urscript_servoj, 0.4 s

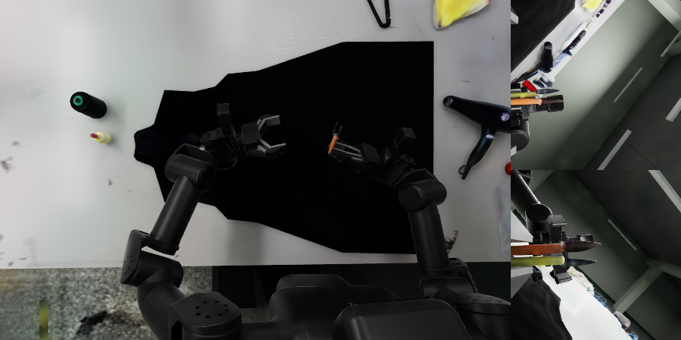R joints 10 -25 5 -102 -50 34 59, 347 -89 178, 27 96 9, 69 -13 -71, 25. L joints -5 33 -25 -93 61 19 -55, 389 50 197, 22 -96 18, -76 -6 65, 104. Camera 287 202 968, 0 -9 -100, 2 -100 9
servoj([0.1705, -0.4376, 0.0878, -1.7876, -0.8740, 0.5888, 1.0337]) # right
rq_move(196) # right
servoj([-0.0860, 0.5757, -0.4296, -1.6245, 1.0720, 0.3278, -0.9591]) # left
rq_move(6) # left

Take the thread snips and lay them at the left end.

servoj([0.0525, -0.3924, 0.1644, -1.6787, -0.8251, 0.5384, 1.1086]) # right
rq_move(255) # right
servoj([-0.1514, 0.5250, -0.4730, -1.5841, 1.0487, 0.3464, -0.9748]) # left
